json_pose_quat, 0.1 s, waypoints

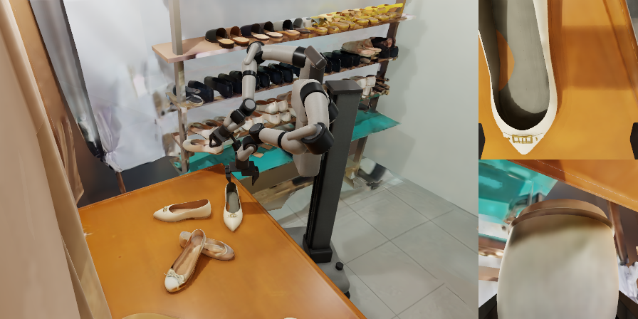R 408 -82 315, 47 -34 -82, 60 80 1, 56. L 308 184 274, 1 0 -100, -100 0 -1, 89. Camera 427 1343 1191, -8 -82 -56, -100 9 0
{"right": {"position": [0.408, -0.082, 0.315], "rotation": [0.290, 0.301, 0.904, -0.093], "gripper": 0.056}, "left": {"position": [0.308, 0.184, 0.274], "rotation": [0.006, -0.706, 0.709, -0.002], "gripper": 0.089}}

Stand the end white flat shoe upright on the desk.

{"right": {"position": [0.420, -0.078, 0.309], "rotation": [0.305, 0.229, 0.922, -0.070], "gripper": 0.015}}
